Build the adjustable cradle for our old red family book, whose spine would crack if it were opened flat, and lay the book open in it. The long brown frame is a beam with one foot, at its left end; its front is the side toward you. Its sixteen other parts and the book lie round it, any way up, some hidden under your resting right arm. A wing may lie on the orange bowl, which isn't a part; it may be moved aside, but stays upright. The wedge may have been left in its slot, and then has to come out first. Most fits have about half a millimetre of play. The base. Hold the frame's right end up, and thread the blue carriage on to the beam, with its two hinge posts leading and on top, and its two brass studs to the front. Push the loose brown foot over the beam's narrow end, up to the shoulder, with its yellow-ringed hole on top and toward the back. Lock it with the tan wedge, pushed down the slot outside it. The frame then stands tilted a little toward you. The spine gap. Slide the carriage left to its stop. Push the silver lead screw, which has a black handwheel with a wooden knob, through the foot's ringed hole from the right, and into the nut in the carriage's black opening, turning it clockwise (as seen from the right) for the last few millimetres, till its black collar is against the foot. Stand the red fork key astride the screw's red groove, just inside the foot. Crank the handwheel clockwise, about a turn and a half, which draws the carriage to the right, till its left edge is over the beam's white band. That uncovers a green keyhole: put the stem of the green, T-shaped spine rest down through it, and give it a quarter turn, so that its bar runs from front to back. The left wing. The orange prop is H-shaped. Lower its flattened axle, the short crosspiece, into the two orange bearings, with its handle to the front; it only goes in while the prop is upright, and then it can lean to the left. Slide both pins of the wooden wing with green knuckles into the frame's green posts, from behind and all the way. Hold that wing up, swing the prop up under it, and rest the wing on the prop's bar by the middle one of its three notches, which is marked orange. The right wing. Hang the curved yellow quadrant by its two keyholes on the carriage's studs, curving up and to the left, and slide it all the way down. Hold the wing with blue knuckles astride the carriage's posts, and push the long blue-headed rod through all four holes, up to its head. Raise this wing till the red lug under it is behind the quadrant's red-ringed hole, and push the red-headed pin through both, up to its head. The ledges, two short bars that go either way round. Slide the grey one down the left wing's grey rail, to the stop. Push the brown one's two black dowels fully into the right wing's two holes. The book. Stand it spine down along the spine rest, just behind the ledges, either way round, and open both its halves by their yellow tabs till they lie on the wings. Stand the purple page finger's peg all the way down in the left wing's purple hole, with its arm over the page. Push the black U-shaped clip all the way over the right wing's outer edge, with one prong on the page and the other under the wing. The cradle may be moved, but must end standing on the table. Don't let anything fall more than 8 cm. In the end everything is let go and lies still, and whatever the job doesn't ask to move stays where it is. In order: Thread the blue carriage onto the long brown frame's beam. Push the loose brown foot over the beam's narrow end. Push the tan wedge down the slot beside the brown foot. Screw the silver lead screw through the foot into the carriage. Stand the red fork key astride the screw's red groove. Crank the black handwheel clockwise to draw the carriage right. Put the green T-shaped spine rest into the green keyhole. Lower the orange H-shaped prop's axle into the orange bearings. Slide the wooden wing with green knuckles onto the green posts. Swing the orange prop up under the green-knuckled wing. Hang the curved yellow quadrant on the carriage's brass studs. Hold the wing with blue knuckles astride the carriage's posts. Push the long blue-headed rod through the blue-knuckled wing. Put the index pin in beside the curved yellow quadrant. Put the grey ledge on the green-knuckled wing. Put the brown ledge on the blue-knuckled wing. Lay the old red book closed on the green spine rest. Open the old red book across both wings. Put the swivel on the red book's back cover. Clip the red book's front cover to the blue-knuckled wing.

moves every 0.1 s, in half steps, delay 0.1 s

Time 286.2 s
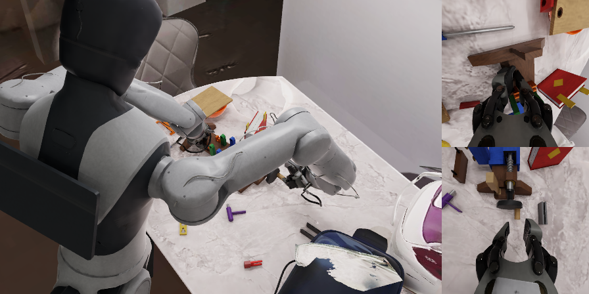C546 R552835540455570556568486572031e546724476 L485843589517586549573456553000e406749564

R494508506 L499508488
R496504504 L499508488
R498502502 L499508488
R496502502 L499508488
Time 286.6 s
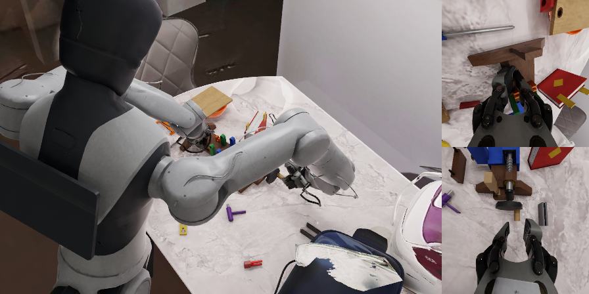C546 R551836541455570556568486572031e546725477 L485843589517586549573456553000e406749564

R496504502 L499508488
R496502502 L499508488
L499508488
L499508488
L499508488
L499508488
L499508488
L499508488
L499508488
R498508504 L499508488
R494514508500498500500 L499508488
R496512506 L499508488
R496510506 L499508488
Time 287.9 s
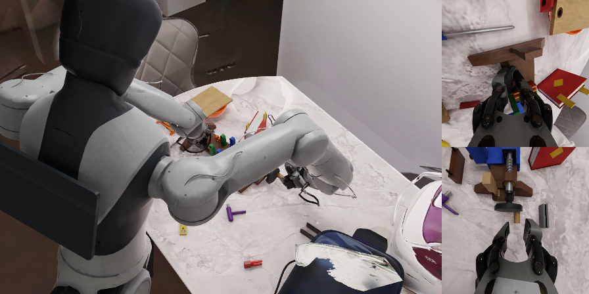C546 R551838542455570556568486572031e545727478 L485843589517586549573456553000e406749564

R496508506 L499508488
R494510506 L499508488
R496508506 L499508488
R496508506 L499508488
